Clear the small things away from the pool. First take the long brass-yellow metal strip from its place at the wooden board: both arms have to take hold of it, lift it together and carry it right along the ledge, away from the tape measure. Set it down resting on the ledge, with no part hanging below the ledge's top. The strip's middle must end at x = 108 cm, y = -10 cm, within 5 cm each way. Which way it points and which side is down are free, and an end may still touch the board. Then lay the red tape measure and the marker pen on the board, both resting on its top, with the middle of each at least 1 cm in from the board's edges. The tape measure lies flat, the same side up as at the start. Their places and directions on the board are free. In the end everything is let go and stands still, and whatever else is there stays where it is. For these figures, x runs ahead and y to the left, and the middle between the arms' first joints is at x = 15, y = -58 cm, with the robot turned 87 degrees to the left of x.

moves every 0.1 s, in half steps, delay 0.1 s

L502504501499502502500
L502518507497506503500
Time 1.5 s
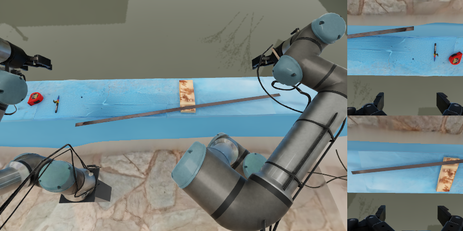C560 R597643391496589546400498495087 L369639384498588547400500496088

L506538515494516508500
L511564525490526512500
L515592533486536517500
L516618537482546522500
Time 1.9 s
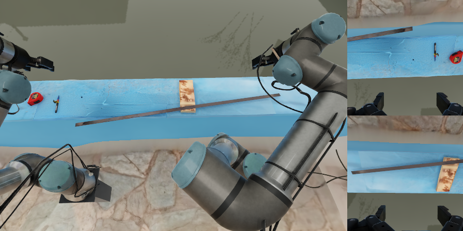C560 R597643391496589546400498495087 L370644386499589545400497504088

L517644540478556526500
L518666538476566527500
L516686531472574528500
L515700523470580527500
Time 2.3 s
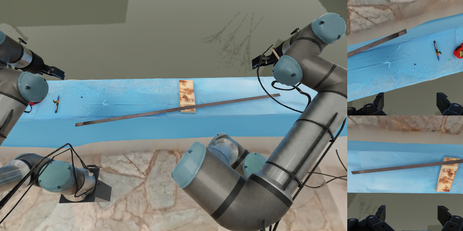C560 R597643391496589546400498495087 L371659391498592538404488524088

L512710510468584526500
L510716498470588524500
L506718484469590521500
L503714468469590519500
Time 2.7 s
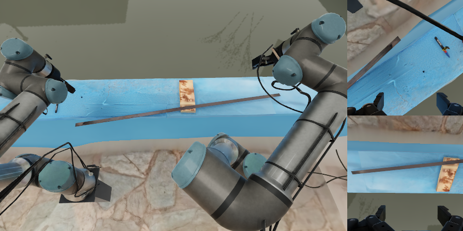C560 R597643391496589546400498495087 L373687393499597525422483561088

L499706458469588516500
L496694445470584511500
L494680438472580508500
L494660435474574507500
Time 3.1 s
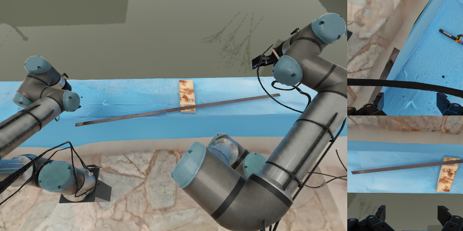C560 R597643391496589546400498495087 L373711388499599513450489586088

L494640435476566504500
L493618440480556502500
L493592448484544500500
L495566459487532500500
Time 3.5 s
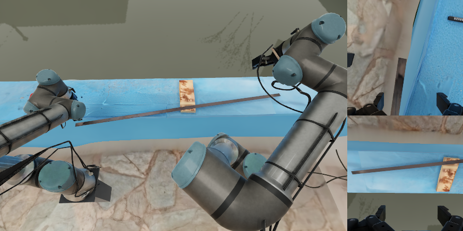C560 R597643391496589546400498495087 L372726381499600504473496596088

L496542473493520499500
L497524485496512499500
L499512492497506500500
L500506497
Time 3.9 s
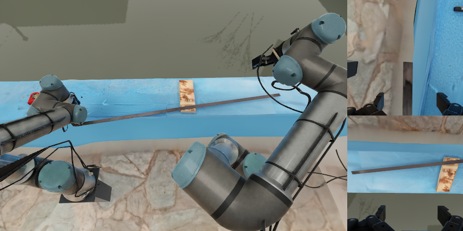C560 R597643391496589546400498495087 L372732378500600500483499599088

L501504498
R499506504498496499500
R500524516497484495500
R499554536490468490500
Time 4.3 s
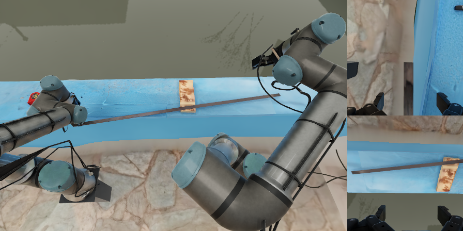C560 R597643391496589546400498495087 L372732377500600500484500599088

R494594557486446483500
R482634578481426476500
R464674592477404471500
R440712598474388468500
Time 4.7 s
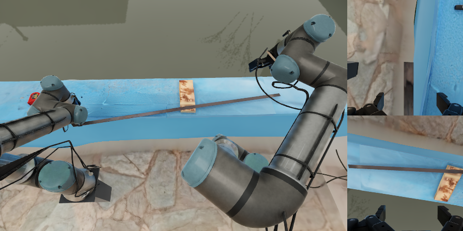C560 R597652397493591540403503475087 L372733377500600500484500599088

R414742595472374464500
R426696571478400474500
R406710558479392472500
R392722540478388474500
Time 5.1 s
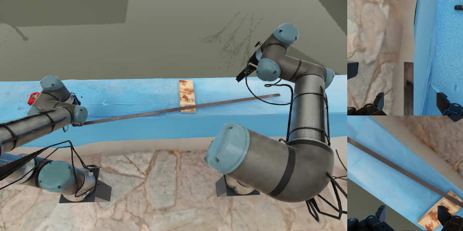C560 R588680409490597524429510430087 L372733377500600500484500599088

R410678527482410478500
R395694515481402476500
R388698498481398476500
R379706483479394478500
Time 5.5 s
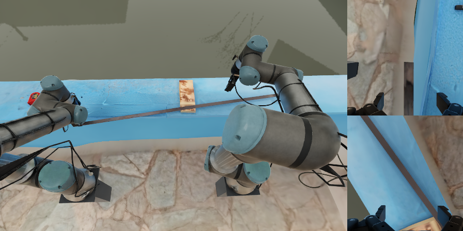C560 R577701412492599514460509409087 L372733377500600500484500599088

R384698472481398479500
R397672465481410482500
R423630468486432486500
R448586475492454491500
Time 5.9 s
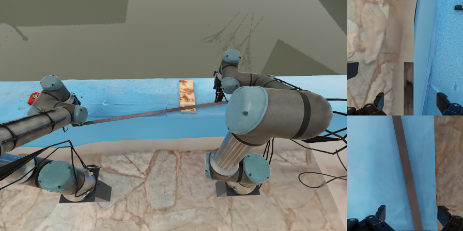C560 R564724410497600503500503400087 L372733377500600500484500599088

R470550483494474495500
R484526492497486497500
R493514496498494499500
R497506497
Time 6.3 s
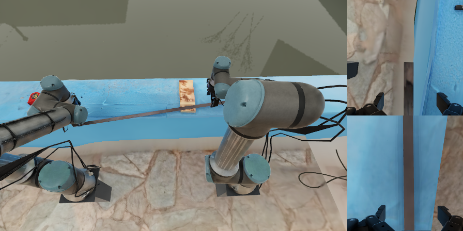C560 R559732408500600500515500401087 L372733377500600500484500599088

R498504499
hold
hold
hold
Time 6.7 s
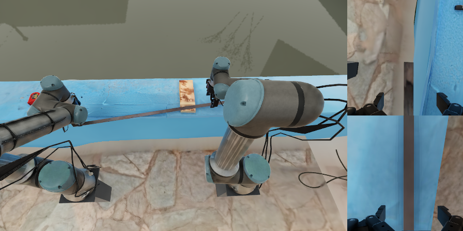C560 R559733407500600500516500401087 L372733377500600500484500599088

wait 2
R500508500500500500460 L500510500500500500460
R500514500500500500460 L500520500500500500460
R499522502500500500460 L500528500500500500460
R500524503 L500532500
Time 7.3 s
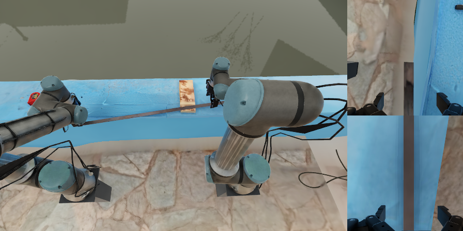C560 R559733407500600500516500401080 L372733377500600500484500599081

R500524503500500500472 L500532500500500500471
R500524503500500500487 L500530500500500500486
R500522500 L500528500
R500520500 L499526502
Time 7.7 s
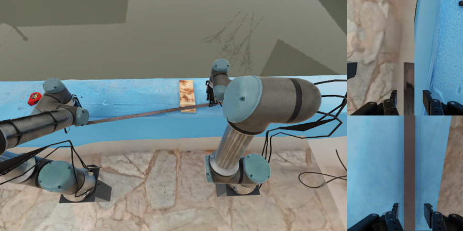C560 R559736408500600500516500401046 L372737377500600500484500599047

R500518500 L499524502
R500516500 L499522502
R500514500 L500520500
R500514500 L500518500
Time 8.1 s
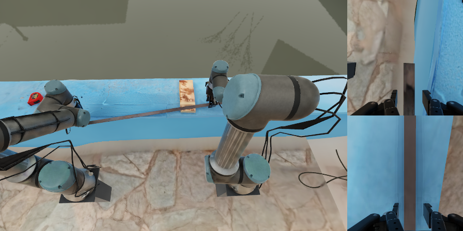C560 R559738408500600500516500401045 L372740377500600500484500599046

R499512502 L500516500
R499512502 L500514500
R499510502 L500514500
R500508500 L500512500
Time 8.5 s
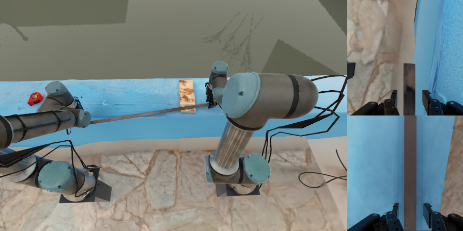C560 R559740408500600500516500401045 L372742377500600500484500599046

R500508500 L500512500
R500508500 L500510500
R500506500 L500510500
R502506501 L500510500
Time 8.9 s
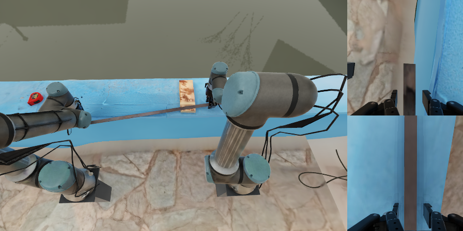C560 R559741408500600500516500401045 L372743377500600500484500599046

R502506501 L500508500
R500506500 L500508500
R500506500 L500508500
R500508500 L500508500
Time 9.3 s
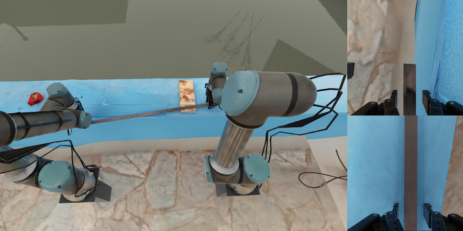C560 R559742408500600500516500401045 L372744377500600500484500599046

R500508500 L500508500
R500508500 L500510500
R500506500 L500508500
R500504500 L500506500
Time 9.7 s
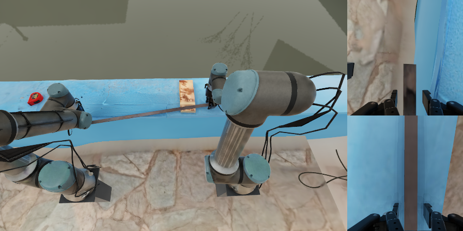C560 R559743408500600500516500401045 L372745377500600500484500599046

R500502500500500500460 L500504500500500500460
R500502500500500500460 L500502500500500500460
R500502500500500500460 L500500500500500500460
hold
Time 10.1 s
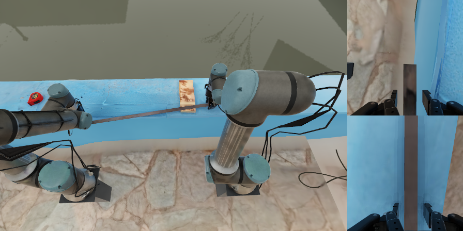C560 R559743408500600500516500401032 L372746377500600500484500599034

R500500500500500500468 L500500500500500500466
R500500500500500500477 L500500500500500500477
R500500500500500500477 L500500500500500500477
R500500500500500500477 L500500500500500500477
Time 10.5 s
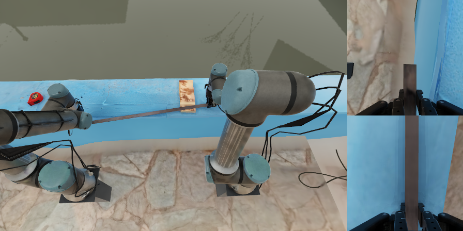C560 R559743408500600500516500401023 L372746377500600500484500599023

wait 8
R503484500 L503484500
R507468501 L507468501
R527446504 L527446504
R548426511 L547428512
R580412516 L580414519
R606402519 L605404524
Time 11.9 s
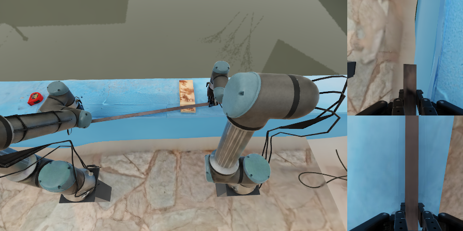C560 R561738408500600499516499401023 L374741378500600499484500599023

R630396521 L629396529
R646390524 L646390530
R616414520 L616414523
R595438516 L594440518
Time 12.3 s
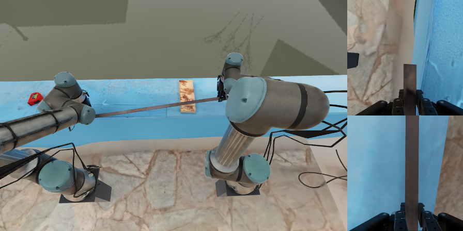C560 R577726410500600499516499401023 L390728381500600500484500599023

R572464513 L572466513
R561480511 L560482513
R555490512 L555492512
R552494512 L552498512
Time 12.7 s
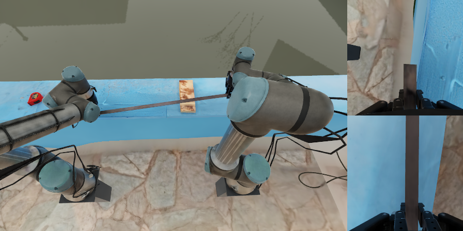C560 R585722411500600499516499401023 L398724382500600500484500599023

R551496511 L551500511
R551498511 L551500511
R548498511 L548500511
R548498511 L548500511501502498490
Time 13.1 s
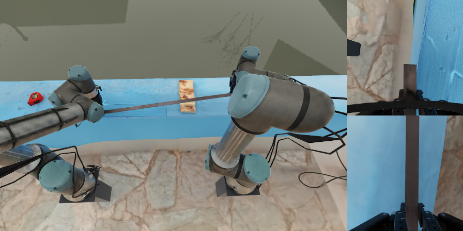C560 R591722412500600499516499401023 L404724383499600500484500599023

R550500512 L550502512
R551500511 L550502512
R552500512500502500490 L552502512
R552500512 L552502512
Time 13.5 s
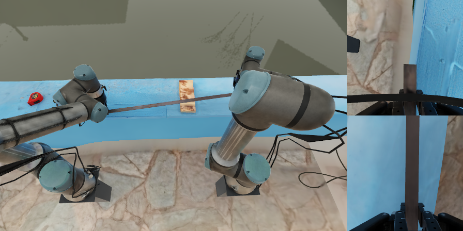C560 R597722413500600499516499401023 L410724385500600500485500599023

R552500512 L552502512
R551500511 L552502512
R548500511 L549500509
R549500509 L549500509
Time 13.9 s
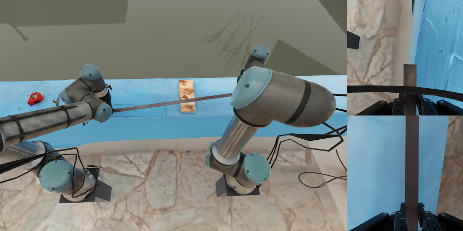C560 R603723414500600499515499401023 L416725386500600500485500599023

R549498509 L549500509
R551498511 L551500511
R551498511 L552502512
R552500512 L552502512
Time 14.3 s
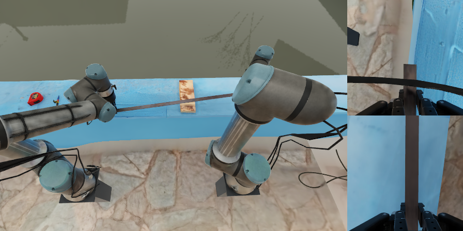C560 R608723415500600499515499401023 L421725387500600500485500599023

R552500512 L552502512
R552500512 L552502512
R549500509 L551500511
R549500509 L551500511
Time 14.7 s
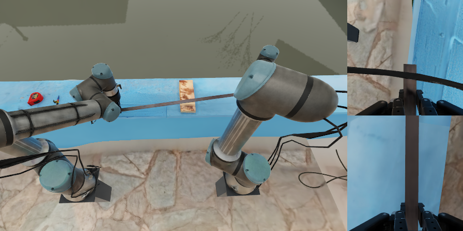C560 R615724416500600499515499401023 L427725388500600500485500599023

R549500509 L551500511
R551500511 L551502511
R551500511 L552502512
R551500511 L552502512
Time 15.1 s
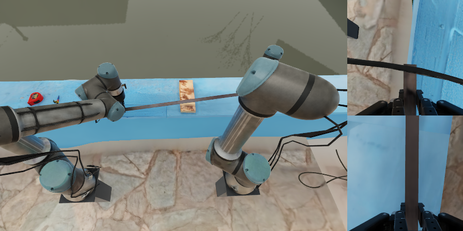C560 R619724416500600499515499401023 L432726389500600500485500599023

R551500511 L552502512
R554500510 L552500512
R549500509 L551500511
R549500509 L551500511
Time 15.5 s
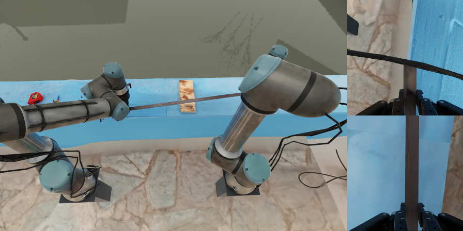C560 R626725417500600499515499401023 L439726390500600500485500599023

R549500509 L551500511
R551500511 L551502511
R551500511503502500490 L552502512500502500490
R552500509 L552502512
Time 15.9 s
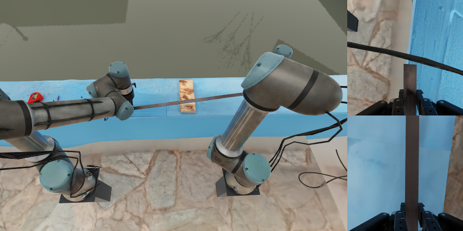C560 R631725418500600499515499401023 L443726391500600500485500599023

R552500509 L552502512
R551500511 L554502510
R548500511 L549500509
R548500511 L549500509
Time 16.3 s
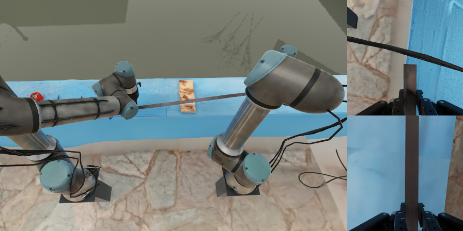C560 R637725419500600499514499401023 L449727393500600500486500599023

R550500512 L551500508
R551500511 L552502509
R551500511 L552502509
R551500511 L552502509
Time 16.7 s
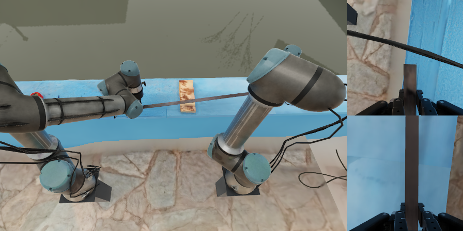C560 R642726420500600500514500401023 L455727394500600500486500599023

R551500511 L554502510
R551500511 L554502510
R549498509 L549502509
R549500509 L549502509
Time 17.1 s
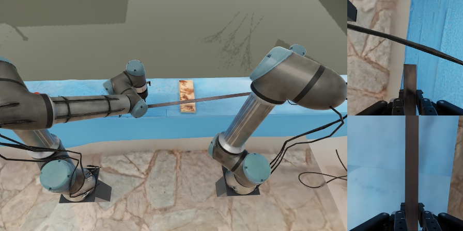C560 R648726421500600500514500401023 L461727395500600500486500599023

R549500509 L549502509
R549500509 L552502509
R551500511 L552502509
R552500509 L552502509
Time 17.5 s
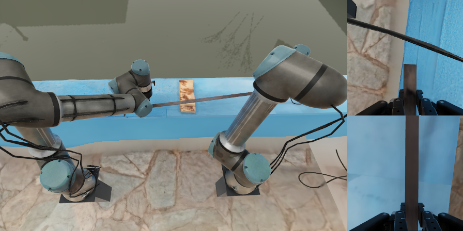C560 R655727422500600500514500401023 L467728396500600500486500599023

R552500509 L554500510
R552500509 L554500510
R549500509 L549500509
R549500509 L549502509
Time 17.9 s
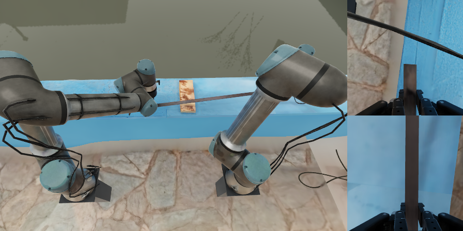C560 R660727423500600500514500401023 L473728397500600500486500599023

R549500509 L549502509
R549500509 L552502509
R551500508 L552502509
R551500508 L552502509
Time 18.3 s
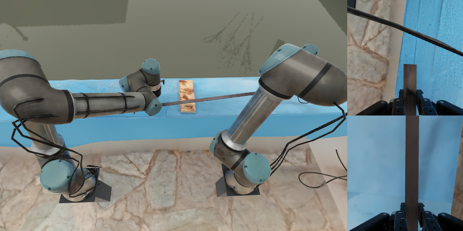C560 R665728423500600500514500401023 L478728398500600500486500599023

R552500509 L552502509
R552500509 L554502510
R549500509 L549502509500502500490
R549500509 L549502509
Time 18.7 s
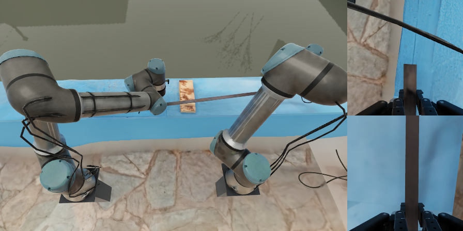C560 R671728424500600500514500401023 L483729399500600500486500599023

R548500508 L549502509
R549500509500502500490 L552502509
R551500508 L552502509
R552500509 L552502509
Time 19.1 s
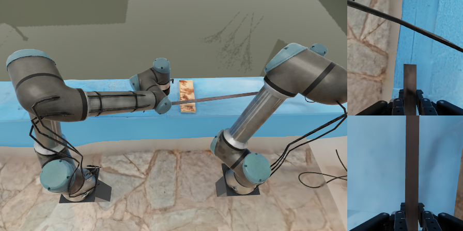C560 R677728425500600500514500401023 L489729400499600500486500599023

R552500509 L555502509
R552500509 L555502509
R551500508 L551502508
R549500507 L551502508
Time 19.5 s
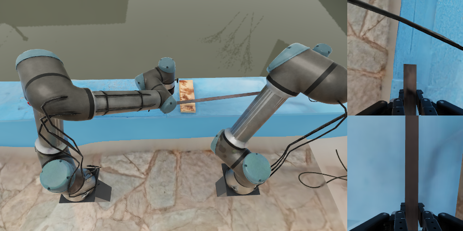C560 R683729426499600500513500401023 L495730401499600500487500599023

R549500507 L551500508
R551500508 L552500509
R551500508 L552500509
R552500509 L554502510
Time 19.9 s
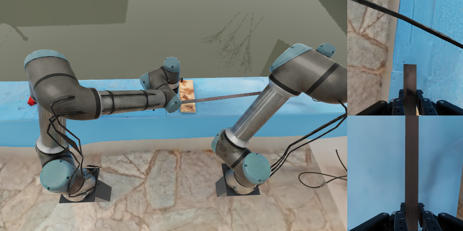C560 R688729427499600500513500401023 L500730402499600500487500599023

R552500509 L554502510
R552502509 L554502510
R548500508 L551502508
R548500508 L551502508
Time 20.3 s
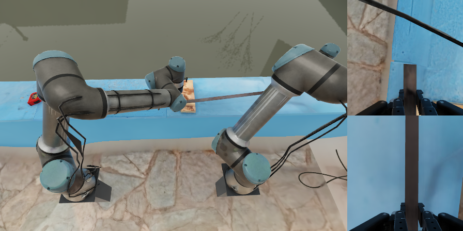C560 R694730428499600500513500401023 L506730404499600500487500599023

R549500507 L551502508
R551500508 L552502509
R551502508 L552502509
R551502508 L552502509
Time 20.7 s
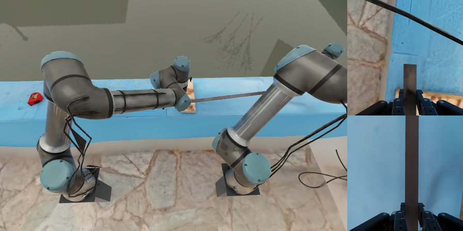C560 R700730428499600500513500401023 L512731405499600500487500599023

R551502508 L552502509
R551500508 L554502510
R549500507 L551500508501502498490
R549500507 L551500508
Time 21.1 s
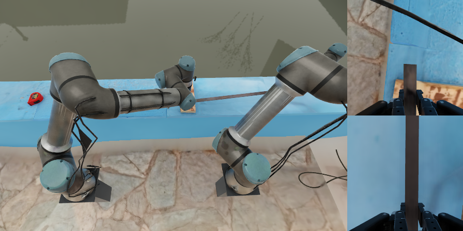C560 R706731429499600500513500401023 L518731406499600500487500599023

R549500507 L551500508
R551500508 L552502509
R551500508 L553502508
R552500509 L555502509
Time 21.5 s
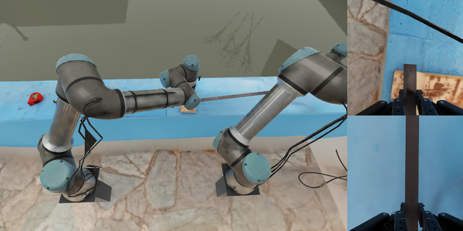C560 R712731430499600500513500401023 L524731407500600500487500599023

R552500509 L555502509
R552500509 L555502509
R548500508 L551502508
R548500508500502500490 L551502508
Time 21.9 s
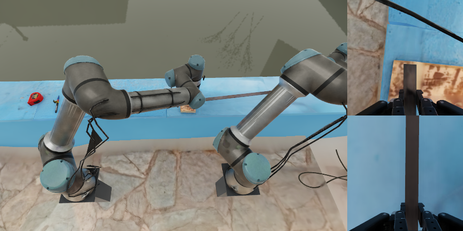C560 R718732431499600500513500401023 L530732408500600500487500599023

R549500507 L551502508
R549500507 L551502508
R551500508 L553502508
R551500508 L553502508
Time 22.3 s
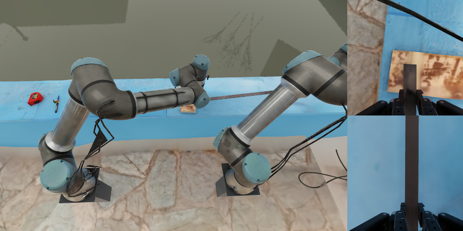C560 R722732432499600499513500401023 L534732409500600500488500599023

R551500508 L553502508
R552502506 L553502508
R549500507 L551502508
R549500507 L551502508
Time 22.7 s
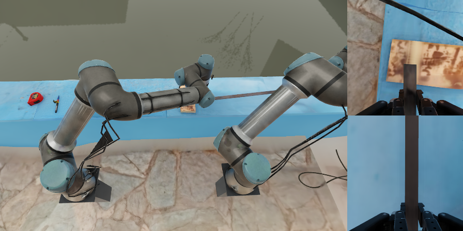C560 R728732433499600499512500401023 L540733410500600500488500599023

R549500507 L551502508
R549500507 L552502509
R551500508 L552502509
R551500508 L552502509
